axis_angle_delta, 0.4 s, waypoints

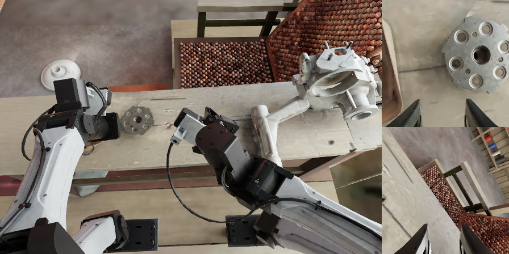R 262 -39 182, 89 17 -43, 45 -50 74, 28. L 281 218 92, 42 -11 -90, 2 -99 14, 37. Camera -6 17 715, 41 -3 -91, -4 -100 2

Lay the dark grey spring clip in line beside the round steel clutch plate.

right position: 0.1 -8.4 4.5; rotation: 0.55 0.50 -0.67 29.2; gripper: 2.8
left position: 2.9 -14.8 -1.7; rotation: 0.23 0.96 0.16 20.5; gripper: 3.8
